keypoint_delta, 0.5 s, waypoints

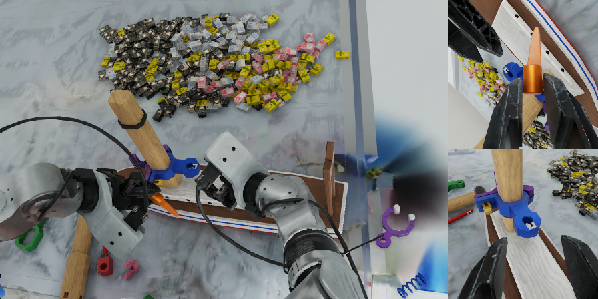R -153 593 379, -74 33 59, 63 0 78, 43. L -233 562 328, 46 81 35, -76 57 -32, 15. Camera 717, -17 81 56, 98 21 0

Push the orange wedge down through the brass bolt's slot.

R500500500497500496503500503 L513486505474488542459512522
